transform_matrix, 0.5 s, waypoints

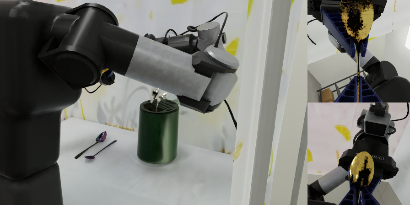R 366 -72 399, -5 98 -18, 29 -15 -95, 9. L 318 -61 388, -34 -89 31, -13 38 92, 5. Camera -531 -649 634, 83 44 -34, 47 -88 0
right matrix: 0.957 0.286 -0.052 0.366 0.100 -0.153 0.983 -0.072 0.273 -0.946 -0.175 0.399; gripper: 0.009
left matrix: 0.932 -0.132 -0.337 0.318 -0.267 0.375 -0.888 -0.061 0.244 0.917 0.314 0.388; gripper: 0.005

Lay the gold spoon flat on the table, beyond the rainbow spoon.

right matrix: 0.955 0.294 -0.044 0.369 0.095 -0.162 0.982 -0.102 0.282 -0.942 -0.182 0.406; gripper: 0.022
left matrix: 0.933 -0.138 -0.332 0.322 -0.273 0.332 -0.903 -0.037 0.235 0.933 0.272 0.374; gripper: 0.000
